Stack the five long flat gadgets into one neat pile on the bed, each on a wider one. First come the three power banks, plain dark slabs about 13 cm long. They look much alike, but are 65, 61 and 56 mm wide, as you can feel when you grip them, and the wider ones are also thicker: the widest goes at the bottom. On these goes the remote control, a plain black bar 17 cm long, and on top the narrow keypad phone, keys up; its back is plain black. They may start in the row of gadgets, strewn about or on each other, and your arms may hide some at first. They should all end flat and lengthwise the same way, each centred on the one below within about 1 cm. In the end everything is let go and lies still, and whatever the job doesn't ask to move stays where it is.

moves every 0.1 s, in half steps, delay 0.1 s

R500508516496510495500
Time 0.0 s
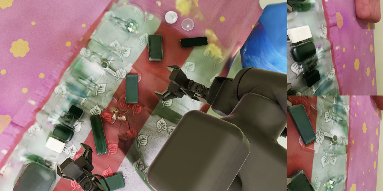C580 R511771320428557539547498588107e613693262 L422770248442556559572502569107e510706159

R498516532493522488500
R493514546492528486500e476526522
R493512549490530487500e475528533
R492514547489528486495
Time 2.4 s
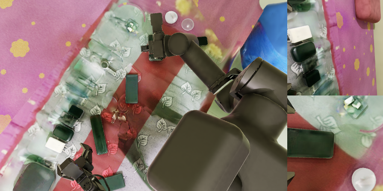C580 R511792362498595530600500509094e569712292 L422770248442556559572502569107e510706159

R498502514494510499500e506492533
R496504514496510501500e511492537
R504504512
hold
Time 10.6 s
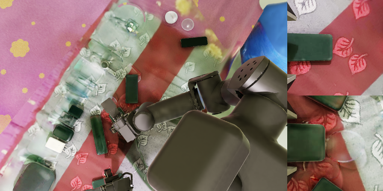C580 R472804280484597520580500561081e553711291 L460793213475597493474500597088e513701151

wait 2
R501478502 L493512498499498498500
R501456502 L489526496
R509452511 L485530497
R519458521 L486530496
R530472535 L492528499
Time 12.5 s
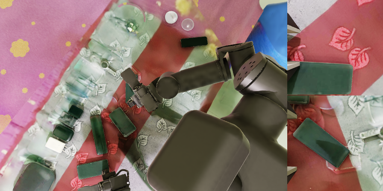C580 R492791307484597520580500560081e577704313 L456801216474597497473496596051e507704154

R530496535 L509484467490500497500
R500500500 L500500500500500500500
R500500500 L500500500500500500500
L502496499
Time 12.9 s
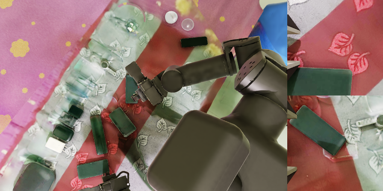C580 R495790311484597520580500560081e581701316 L457801214475597494473499596048e507704152

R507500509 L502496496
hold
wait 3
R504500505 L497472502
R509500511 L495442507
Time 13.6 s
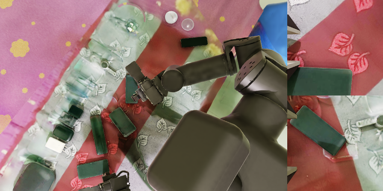C580 R496790312484597520580500561081e581701317 L457799214475597493473500596048e506704153

R514500517 L474452528501504502515
R513500520 L461476541500508500515
R508500514 L465490533501506502511
R509498511 L471500528501504502517
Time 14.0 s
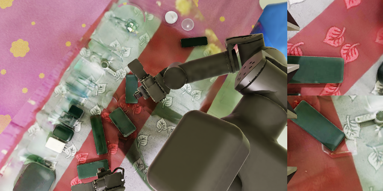C580 R498790315484597520580500561081e582700318 L452792218475597494476500597060e503704153

R506500508 L477508529500504500515
R507500509 L474504531500504500510
R506500508 L480504526
R505500506 L488502517
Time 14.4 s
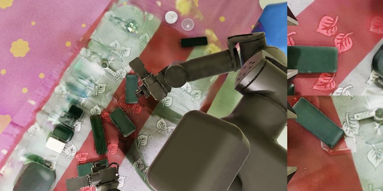C580 R499790316484597520580500561081e583699319 L447792223475597494478500598076e499706157

R502500506 L492502516500502500510
R502500506 L494504515500502500510
R502500506 L491502515502502499507
R504500505 L491502515
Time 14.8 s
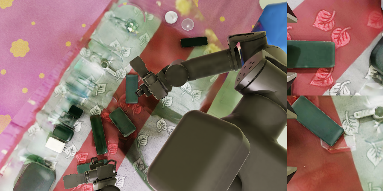C580 R500790317484597520579500561081e584699319 L445793225475597494479501598084e497708159

R504500505 L490502513
R504500505 L490502513
R501500504 L493502513500502500500
L497502510
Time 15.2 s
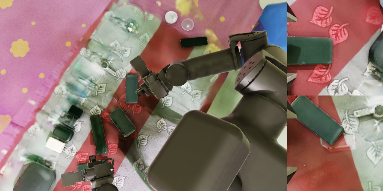C580 R500790318484597520580500561081e584698319 L443793227475597494480501598085e496708160

L501502507
L501502504
L501500504
L501500504
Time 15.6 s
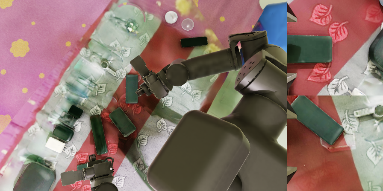C580 R500790318484597520580500561081e584698319 L443794228475597494480501598085e495709161

L501500504
hold
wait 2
L496512501
L488524502
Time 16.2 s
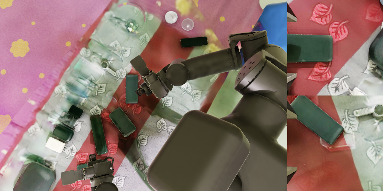C580 R500790318484597520580500561081e584698319 L443794228475597495481500598085e495709162

L486528498
L486526498
L493526498
L497526500
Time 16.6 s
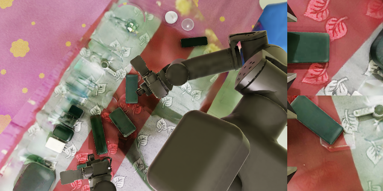C580 R500790318484597520580500561081e584698319 L441799228475597495481500598085e494710164

L500524500
L500518500
L500512500
L500508500
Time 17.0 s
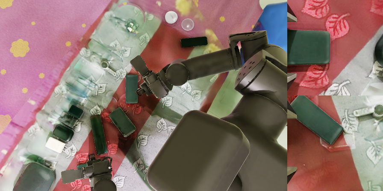C580 R500790318484597520580500561081e584698319 L441804228475597495481501598085e493710166

L500502500501498502461
L500500500500498500461e491498495
L502500499500500500471e491498495
L499500498500500500487
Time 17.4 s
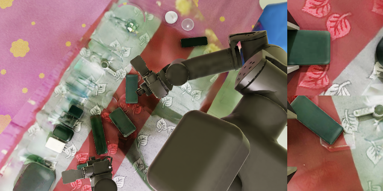C580 R500790318484597520580500561081e584698319 L441804228475597495480500598060e493710166

L499500498500500500487
L502500499500500500487
L502482499
L502464499
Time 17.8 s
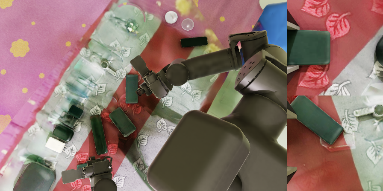C580 R500790318484597520580500561081e584698319 L441804228475597495480500598060e492710165

L498446501
L497438500
L496460501
L497486500
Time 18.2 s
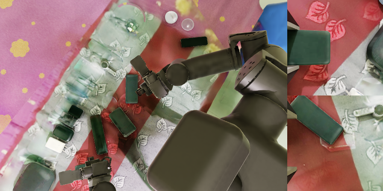C580 R500790318484597520580500561081e584698319 L441794228475597495480500598060e493709162

hold
hold
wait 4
L511500520500512500490
L523498538500524500490
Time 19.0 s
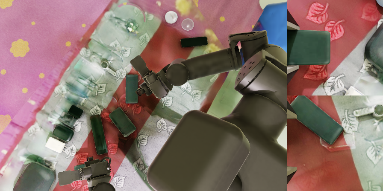C580 R500790318484597520580500561081e584698319 L441793228475597495482500598060e492708161

L532496556500532500490
L533496561500534500490
L534496565501536502490
L534496562501536502490
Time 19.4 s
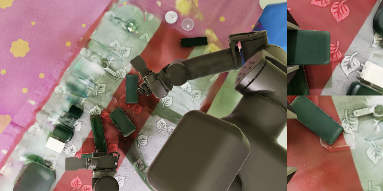C580 R500790318484597520580500561081e584698319 L448793239474597500503501600060e489709164

L536496561500536500490
L533496561500536500490
L533496563501536502490
L534496565501536502490
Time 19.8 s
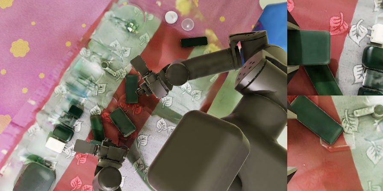C580 R500790318484597520580500561081e584698319 L455792250475597506529501596060e485710169

L537496565500536500490
L536496564502536499490
L534496565503536500490
L533496563501536502490
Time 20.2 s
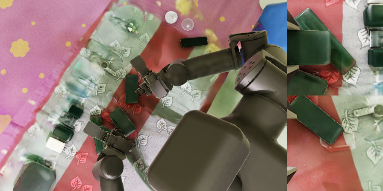C580 R500790318484597520580500561081e584698319 L462792262478597513552500585060e481711176

L537494565500536500490
L534494562501536502490
L520496541501522502490
L515506532500516500490
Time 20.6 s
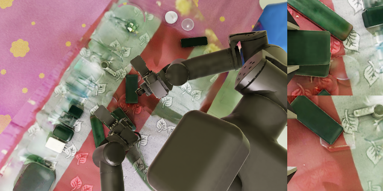C580 R500790318484597520580500561081e584698319 L469791273482597518571500570060e477711185

L518516532500518500490
L519514533501518502490
L512508521500512500490
L504512512
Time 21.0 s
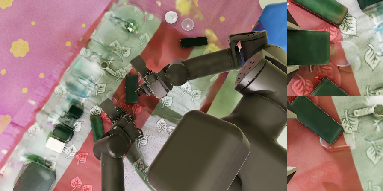C580 R500790318484597520580500561081e584698319 L472794278484597520578500562060e476711191

L501516507
L501516504
L502514503e488496507
L501508504e485496507
